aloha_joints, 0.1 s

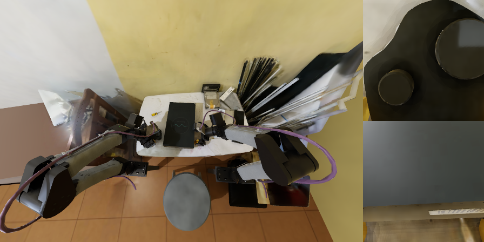R joints 24 96 35 -3 -46 -50, 225 -82 217, -2 78 -63, 99 -5 -10, 93. L joints -17 72 30 -32 14 39, 203 210 219, 19 -30 -93, -84 -54 1, 93. Camera 27 -24 874, 41 5 -91, 6 -100 -3
[-0.291, 1.252, 0.521, -0.562, 0.239, 0.683, 1.00, 0.412, 1.682, 0.604, -0.055, -0.804, -0.870, 1.00]

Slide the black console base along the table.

[-0.291, 1.252, 0.521, -0.562, 0.239, 0.683, 0.94, 0.376, 1.646, 0.608, -0.112, -0.815, -0.920, 0.94]
